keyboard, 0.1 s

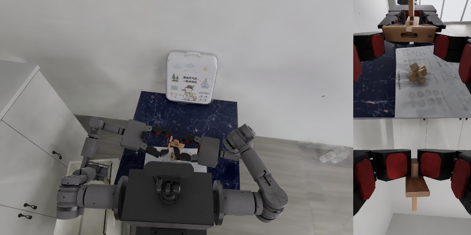R -16 1181 540, -97 7 22, -22 0 -98, 1. L -41 1172 540, 95 25 -18, -20 7 -98, 70. Camera 1333, 1 84 54, 100 -1 0

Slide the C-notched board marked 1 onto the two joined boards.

R> x1 L> x12
